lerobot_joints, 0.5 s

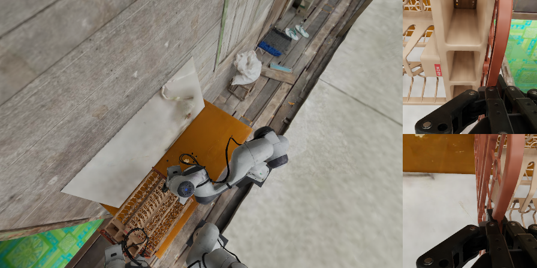R joints -11 -4 70 -101 -20 114 62, 370 171 459, 45 3 -89, -5 100 0, 7. L joints 6 -46 28 -138 8 122 23, 363 584 457, 48 2 -88, -5 100 0, 6. Camera 119 186 1576, 22 -30 -93, -80 -60 0
{"right_j1.pos": -10.6, "right_j2.pos": -4.1, "right_j3.pos": 70.1, "right_j4.pos": -100.6, "right_j5.pos": -20.0, "right_j6.pos": 113.6, "right_j7.pos": 61.6, "right_grip.pos": 7, "left_j1.pos": 5.9, "left_j2.pos": -45.8, "left_j3.pos": 27.6, "left_j4.pos": -138.0, "left_j5.pos": 8.2, "left_j6.pos": 122.3, "left_j7.pos": 23.4, "left_grip.pos": 7}

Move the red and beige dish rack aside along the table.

{"right_j1.pos": -11.1, "right_j2.pos": -3.3, "right_j3.pos": 70.5, "right_j4.pos": -100.9, "right_j5.pos": -22.3, "right_j6.pos": 114.3, "right_j7.pos": 63.5, "right_grip.pos": 50, "left_j1.pos": 5.3, "left_j2.pos": -44.9, "left_j3.pos": 28.3, "left_j4.pos": -137.4, "left_j5.pos": 8.1, "left_j6.pos": 121.8, "left_j7.pos": 24.7, "left_grip.pos": 50}
